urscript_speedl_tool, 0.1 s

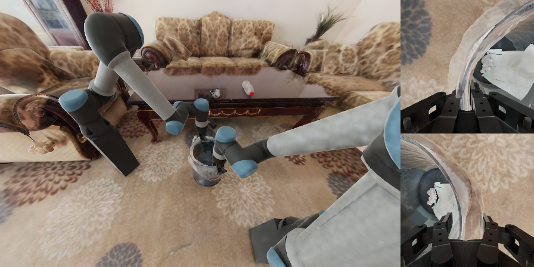R 99 607 339, -2 100 5, 38 5 -93, 42. L 19 610 542, 2 100 -4, 38 -5 -92, 5. Camera 957, 1 70 71, 100 -1 0

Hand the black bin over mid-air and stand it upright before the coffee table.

speedl(in_tool([-0.006, 0.015, 0.007, 0.00, 0.00, 0.00]), a=5) # right
rq_move(249) # right
speedl(in_tool([0.000, 0.000, 0.000, 0.00, 0.00, 0.00]), a=5) # left
rq_move(254) # left
